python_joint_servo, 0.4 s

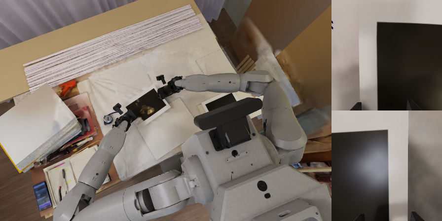R joints -49 -34 80 102 -125 -27 -51, 488 74 83, 17 44 -88, 21 -89 -41, 34. L joints -2 72 -33 -120 117 16 -41, 432 291 79, 44 -23 -87, 24 -91 35, 33. Camera 94 198 1228, 24 -10 -97, -36 -93 1
right.servo_j([-0.859, -0.585, 1.399, 1.783, -2.178, -0.464, -0.884])
right.gripper.move(0.034)
left.servo_j([-0.038, 1.255, -0.573, -2.101, 2.036, 0.285, -0.712])
left.gripper.move(0.033)

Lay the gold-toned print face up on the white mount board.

right.servo_j([-0.785, -0.690, 1.416, 1.961, -2.153, -0.385, -0.877])
right.gripper.move(0.033)
left.servo_j([-0.144, 1.273, -0.583, -2.225, 1.994, 0.193, -0.688])
